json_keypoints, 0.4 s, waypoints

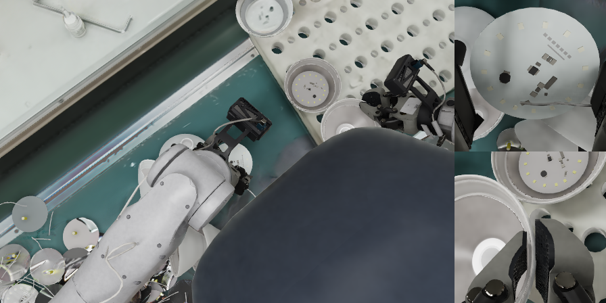R 213 -330 157, 72 41 -56, 28 -91 -30, 5. L 279 -52 186, 6 -33 -94, -98 -18 0, 75. Camera 190 25 1049, 13 -10 -99, -62 -78 0
{"right": {"points": [126.1, -378.2, 224.0, 209.2, -318.3, 160.4, 216.1, -340.8, 153.0]}, "left": {"points": [271.7, -12.2, 299.2, 232.7, -60.6, 186.2, 325.7, -43.2, 186.3]}}

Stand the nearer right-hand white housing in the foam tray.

{"right": {"points": [126.2, -378.3, 224.1, 209.9, -320.4, 159.7, 215.5, -338.7, 153.7]}, "left": {"points": [269.6, -39.5, 307.5, 232.6, -83.4, 194.0, 316.0, -73.6, 194.1]}}
